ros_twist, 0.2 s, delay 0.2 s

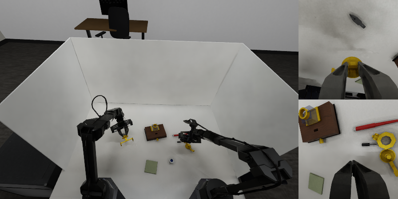R 312 -180 123, 33 33 -88, 0 -94 -35, 0. L 361 216 85, -29 -15 -95, 44 -90 1, 18. Camera -114 69 943, 70 -3 -72, -1 -100 3

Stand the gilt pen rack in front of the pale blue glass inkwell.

right_twist: {linear: {x: 0.002, y: 0.039, z: 0.034}, angular: {x: 0.41, y: -0.14, z: -0.15}}
right_gripper: {position: 0.030}
left_twist: {linear: {x: 0.009, y: -0.135, z: 0.040}, angular: {x: -0.26, y: 0.14, z: 0.21}}
left_gripper: {position: 0.004}
